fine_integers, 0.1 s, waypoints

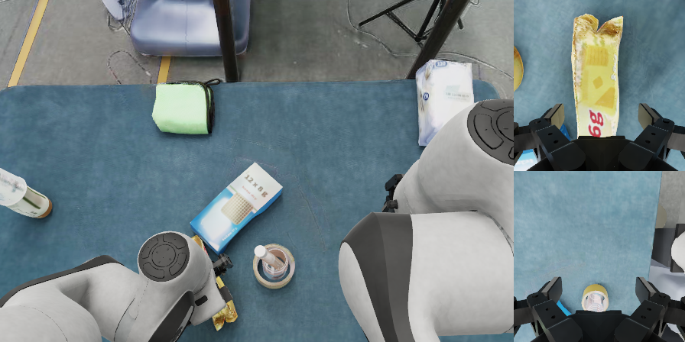R 330 -251 308, -2 -3 -100, -100 -1 2, 85. L 305 87 44, 1 0 -100, -49 87 -1, 85. Camera 207 -53 880, 39 2 -92, -2 -100 -3
32997,-25091,30801,22071,-21833,111,8497,30485,8666,4380,-7938,30307,-47,8458

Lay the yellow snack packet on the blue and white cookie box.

32993,-25092,30796,22070,-21832,109,8500,31109,8285,3794,-8008,30460,-2,4963
